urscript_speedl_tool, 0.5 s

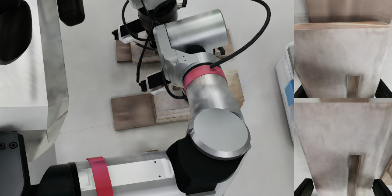R 115 884 383, 17 99 2, -14 1 99, 85. L 43 957 544, 12 99 1, -11 1 99, 85. Camera 988, 0 93 38, 100 0 0

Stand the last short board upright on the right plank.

speedl(in_tool([-0.005, 0.000, -0.023, 0.00, 0.00, 0.00]), a=5) # right
rq_move(0) # right
speedl(in_tool([0.002, -0.003, 0.000, 0.00, 0.01, 0.01]), a=5) # left
rq_move(51) # left
